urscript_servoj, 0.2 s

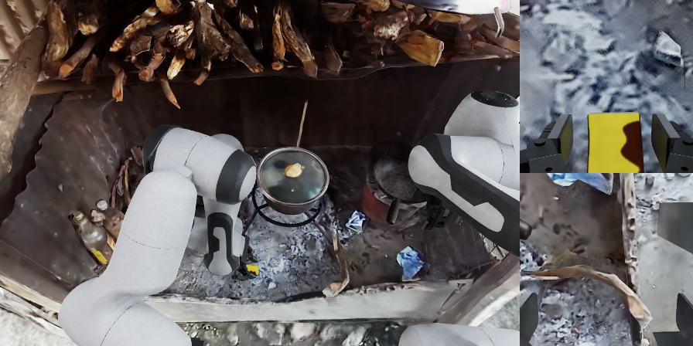R joints 0 -39 0 -153 0 112 45, 328 -306 452, -3 -1 -100, -100 -1 3, 85. L joints -23 45 4 -137 -112 141 140, 338 116 17, 1 -58 -81, -100 5 -5, 50. Camera -123 55 1099, 64 5 -76, 8 -100 0
servoj([-0.0050, -0.6876, 0.0085, -2.6766, -0.0085, 1.9543, 0.7805]) # right
rq_move(0) # right
servoj([-0.4098, 0.7813, 0.0778, -2.3873, -1.9478, 2.4614, 2.4481]) # left
rq_move(106) # left

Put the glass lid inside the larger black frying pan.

servoj([-0.4025, 0.7279, 0.0896, -2.4254, -1.9098, 2.4612, 2.4215]) # left
